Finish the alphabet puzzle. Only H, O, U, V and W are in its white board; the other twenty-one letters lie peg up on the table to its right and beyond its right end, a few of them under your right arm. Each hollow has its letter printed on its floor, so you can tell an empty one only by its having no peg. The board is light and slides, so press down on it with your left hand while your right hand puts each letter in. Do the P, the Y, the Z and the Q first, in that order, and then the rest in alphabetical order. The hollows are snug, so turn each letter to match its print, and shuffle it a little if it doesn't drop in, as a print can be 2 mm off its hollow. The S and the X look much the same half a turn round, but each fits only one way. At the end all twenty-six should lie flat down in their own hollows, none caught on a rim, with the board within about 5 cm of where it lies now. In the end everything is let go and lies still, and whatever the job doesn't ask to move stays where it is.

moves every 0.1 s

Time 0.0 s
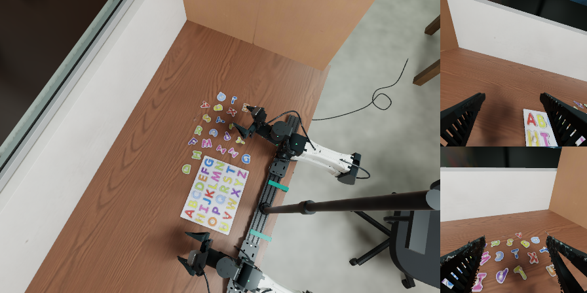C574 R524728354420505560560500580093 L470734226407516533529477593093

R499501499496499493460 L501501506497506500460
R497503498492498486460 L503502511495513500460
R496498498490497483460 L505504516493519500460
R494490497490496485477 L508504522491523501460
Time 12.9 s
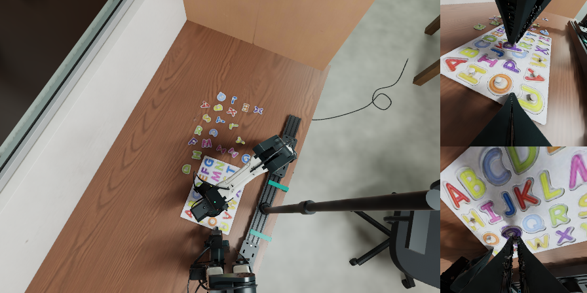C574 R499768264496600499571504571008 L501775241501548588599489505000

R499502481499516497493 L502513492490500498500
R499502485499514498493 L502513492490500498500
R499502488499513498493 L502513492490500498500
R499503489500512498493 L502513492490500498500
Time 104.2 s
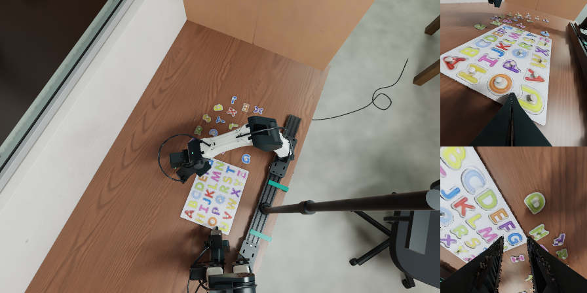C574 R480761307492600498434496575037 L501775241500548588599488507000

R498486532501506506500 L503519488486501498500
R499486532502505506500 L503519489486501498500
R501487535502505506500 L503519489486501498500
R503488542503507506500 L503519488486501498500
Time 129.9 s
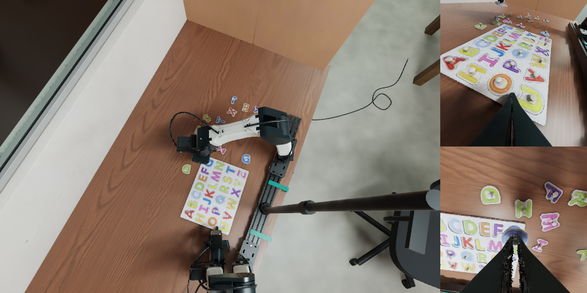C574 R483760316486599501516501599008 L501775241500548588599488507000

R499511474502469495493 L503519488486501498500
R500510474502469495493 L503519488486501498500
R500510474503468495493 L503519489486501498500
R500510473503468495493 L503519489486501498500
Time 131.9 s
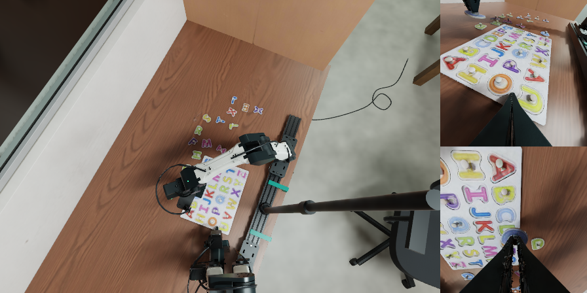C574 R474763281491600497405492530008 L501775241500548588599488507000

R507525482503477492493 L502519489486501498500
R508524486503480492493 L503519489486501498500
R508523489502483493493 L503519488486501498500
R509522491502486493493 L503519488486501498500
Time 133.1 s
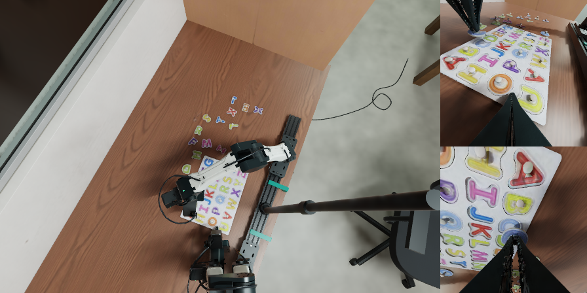C574 R475770277498600500400498503008 L501775241500548588599488507000

R510514494500496494493 L503519488486501498500
R510514495501496494493 L503519488486501498500
R508512495501497495493 L502519489486501498500
R505507496500498497493 L503519489486501498500
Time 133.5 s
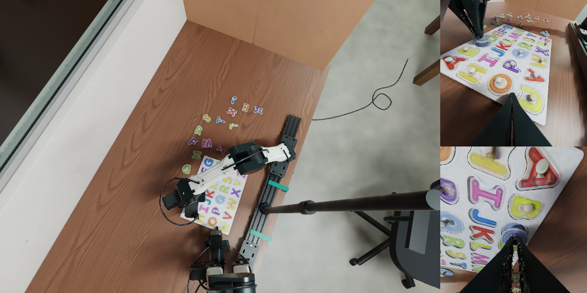C574 R477773276502600502400502500008 L501775241500548588599488507000

R501502498 L503519489486501498500
L503519488486501498500
L503519488486501498500
L503519488486501498500
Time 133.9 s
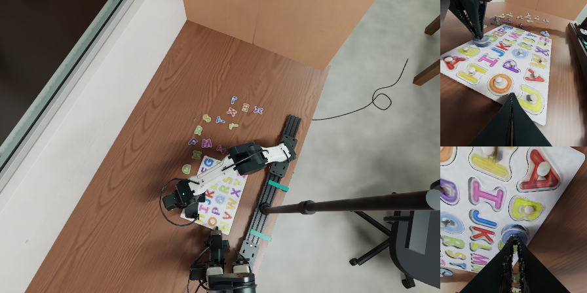C574 R477773276502600502400502499008 L501775241500548588599488507000

L503519489486501498500
L502519489486501498500
L503519489486501498500
L503519488486501498500
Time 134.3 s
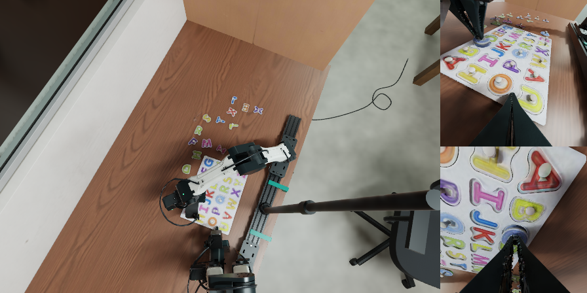C574 R477774275502600501400502499008 L501775241500548588599488507000

L503519488486501498500
L503519488486501498500
R501502501 L503519489486501498500
R502505501500500498493 L503519489486501498500
R503508501 L503519488486501498500
R503510501501500497493 L503519488486501498500
R503510502 L503519489486501498500
R502507502501500498493 L502519489486501498500
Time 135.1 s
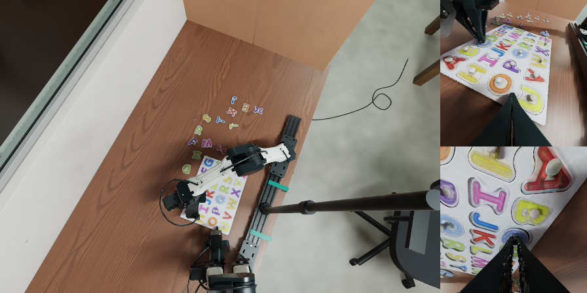C574 R478776275505600501400505499008 L501775241500548588599488507000

R501504501 L503519489486501498500
R500501500500500500493 L503519488486501498500
L503519488486501498500
L503519488486501498500
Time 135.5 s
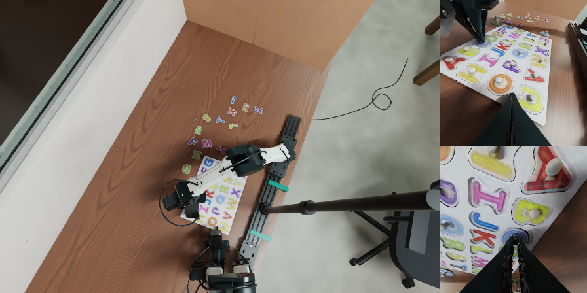C574 R478776275505600502400505499008 L501775241500548588599488507000

R501501501 L502519489486501498500
R501501501 L503519489486501498500
R501501501 L503519488486501498500
R502501501 L503519488486501498500
R502501501 L503519489486501498500
R502501501 L503519489486501498500
R497494501500500502493 L503519488486501498500
R493487501500499505493 L503519488486501498500
R490488500500499506493 L503519489486501498500
R488489499499499507493 L503519489486501498500
R488493499500500506493 L503519488486501498500
R489497500501500506493 L503519488486501498500
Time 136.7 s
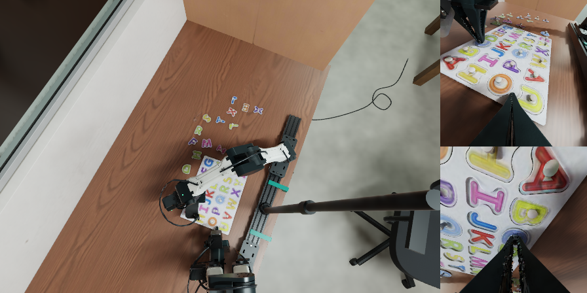C574 R477776275504600502400504498008 L501775241500548588599488507000

R489498500501500505493 L503519488486501498500
R492500500501500504493 L503519489486501498500
R494502500501500502493 L503519489486501498500
R496503500500500501493 L503519489486501498500
R498503500500500500493 L503519488486501498500
R501503500500500499493 L503519488486501498500
R501503500 L503519488486501498500
R501503500 L503519489486501498500
R501503500 L502519489486501498500
R501503500 L503519489486501498500
R501503500 L503519488486501498500
R501503500 L503519488486501498500
R501503500 L503519488486501498500
R501503500 L503519489486501498500
R501503500 L503519489486501498500
R501502500 L503519489486501498500
R501503500 L503519488486501498500
R501502500 L503519488486501498500
R501502500 L503519488486501498500
R501502500 L503519489486501498500
R501502499 L503519489486501498500
R502499501 L503519489486501498500
R502496502 L503519488486501498500
R503497502501501499493 L503519488486501498500
R504498502 L503519488486501498500
R499500506503501500493 L502519489486501498500
R496502509506501502493 L503519489486501498500
R494502510507501503493 L503519488486501498500
R492501511507501504493 L503519488486501498500
R495500500500501502493 L503519489486501498500
R498499490494501500493 L503519489486501498500
R498499491494501500493 L503519488486501498500
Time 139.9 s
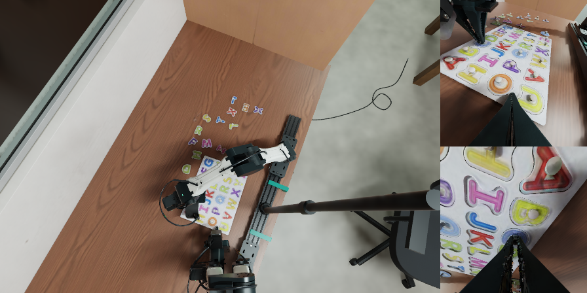C574 R477776276505600502400505499008 L501775241500548588599488507000

R499499488493500500493 L503519488486501498500
R500499486492500499493 L503519488486501498500
R495499492495500502493 L502519489486501498500
R492499495498500504493 L503519489486501498500
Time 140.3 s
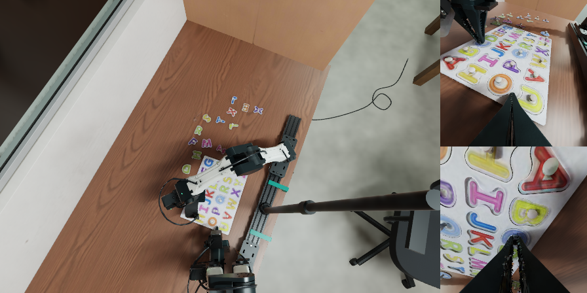C574 R477776275505600499400505499008 L501775241500548588599488507000

R489500497500500505493 L503519489486501498500
R489499498500500505493 L503519488486501498500
R492501499501500504493 L503519488486501498500
R495502500501500503493 L503519488486501498500
R497504501502500502493 L502519489486501498500
R499502502502500501493 L502519489486501498500
R501500502503500500493 L503519489486501498500
R501501502 L503519488486501498500
R500501502 L503519488486501498500
R500501502 L503519488486501498500
R500501502 L502519489486501498500
R500501502 L502519489486501498500
R500500502 L503519488486501498500
R500501502 L503519488486501498500
R500501502 L503519488486501498500
R500500501501500500519 L503519489486501498500
R499499500500500500519 L502519489486501498500
R494479498498503505514 L503519489486501498500
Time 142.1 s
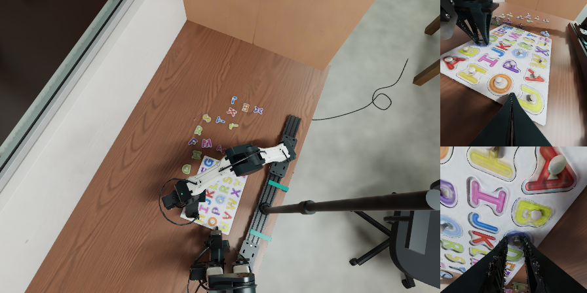C574 R478777275507600499400507499025 L501775241500548588599488507000

R486458497496506512500 L503519488486501498500
R484446500495512513512 L503519488486501498500
R482434504495516514511 L503519488486501498500
R480439514496519513505 L503519489486501498500
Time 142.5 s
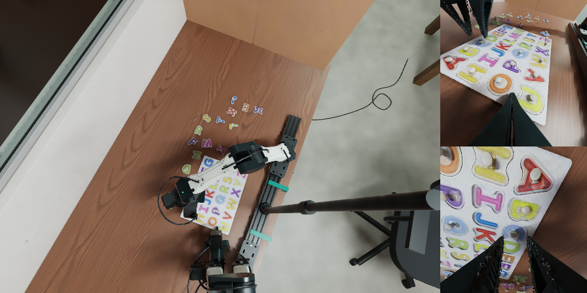C574 R476771275502600497400502506036 L501775241500548588599488507000

R477449525497520512500 L502519489486501498500
R475465536498520511500 L503519489486501498500
R475476540499519510500 L503519488486501498500
R479479535499515509500 L503519488486501498500
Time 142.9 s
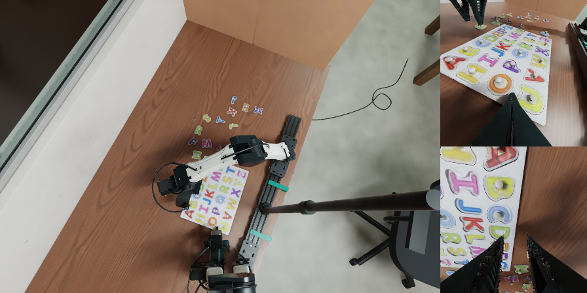C574 R471769286498600496403499523036 L501775241500548588599488507000

R481480536500515508500 L503519488486501498500
R480480538501515508500 L503519489486501498500
R482480534501513507500 L502519489486501498500
R484487535502514505500 L503519489486501498500
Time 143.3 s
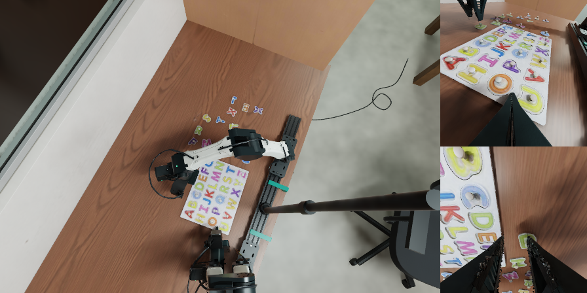C574 R467769296496600496406497535036 L501775241500548588599488507000

R485492532502514504500 L503519488486501498500
R486495529502513503500 L503519488486501498500
R488500523502513502500 L503519488486501498500
R489500516503512502500 L503519489486501498500
